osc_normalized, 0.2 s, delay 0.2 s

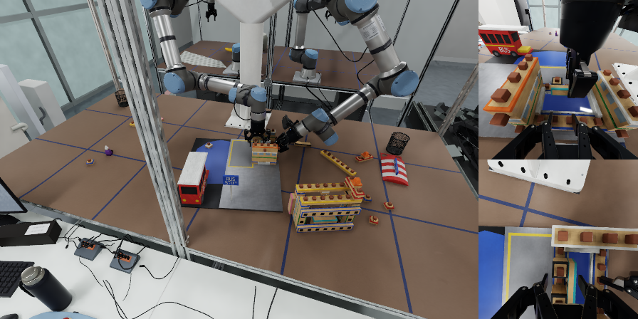R 343 134 47, 0 1 -100, -23 97 1, 69. L 347 229 43, 16 -69 -70, -98 -22 0, 45. Camera 1442 365 842, -75 -23 -62, -29 96 0

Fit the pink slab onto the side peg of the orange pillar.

[-0.018, -0.077, 0.085, -0.001, 0.002, -0.065, -0.21, -0.002, -0.013, 0.006, -0.007, -0.001, -0.004, 0.89]
